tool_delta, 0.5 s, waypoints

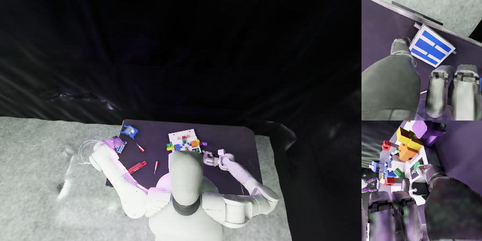R 193 1233 489, -48 30 82, 87 23 43, 25, tips -39 -78 198, -35 -108 196, -18 -75 99, 1 -78 91, 19 -87 80. L -468 1297 547, -24 97 8, 45 4 89, 83, tips -56 50 200, -56 148 200, -17 75 101, 3 76 93, 21 82 84. Camera 1324, 2 85 53, 100 -2 0

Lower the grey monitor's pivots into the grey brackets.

R500500500500500500502t500499500i500501500 L499499512500499500480t503507501i502495501
